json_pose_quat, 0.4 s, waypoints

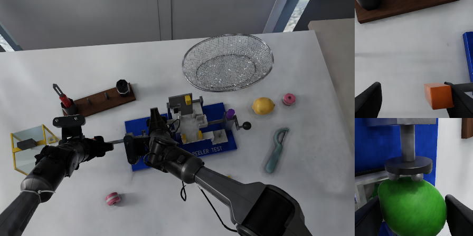R 404 43 75, 55 7 -83, 83 12 55, 63. L 375 240 97, 47 0 -88, 2 -100 1, 65. Camera 84 9 893, 41 -3 -91, -7 -100 0
{"right": {"position": [0.404, 0.043, 0.075], "rotation": [0.190, 0.629, 0.722, 0.215], "gripper": 0.063}, "left": {"position": [0.375, 0.240, 0.097], "rotation": [0.002, 0.970, 0.012, 0.244], "gripper": 0.065}}

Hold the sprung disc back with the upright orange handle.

{"right": {"position": [0.362, 0.038, 0.132], "rotation": [0.217, 0.626, 0.706, 0.250], "gripper": 0.057}, "left": {"position": [0.371, 0.253, 0.099], "rotation": [-0.006, 0.971, 0.023, 0.239]}}
